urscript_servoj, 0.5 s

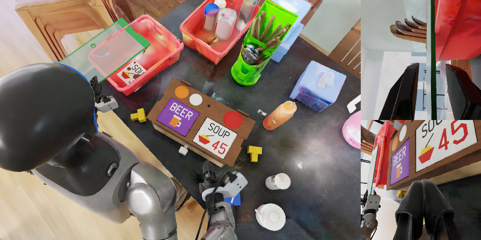R joints 46 -36 -34 -24 87 44 33, 132 -219 133, 78 49 -39, -7 -55 -83, 0. L joints 13 23 -19 -6 57 37 31, 237 244 97, 94 35 -1, -1 0 -100, 26. Camera -4 -202 809, 31 15 -94, 43 -90 -1
servoj([0.8087, -0.6292, -0.5975, -0.4154, 1.5238, 0.7755, 0.5816]) # right
rq_move(255) # right
servoj([0.2273, 0.4055, -0.3352, -0.1082, 1.0032, 0.6396, 0.5488]) # left
rq_move(173) # left

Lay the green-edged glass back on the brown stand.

servoj([0.9177, -0.3323, -0.4416, -0.4323, 1.2024, 0.5339, 0.8305]) # right
rq_move(254) # right
servoj([0.2203, 0.4113, -0.3261, -0.1044, 0.9938, 0.6406, 0.5396]) # left
rq_move(255) # left
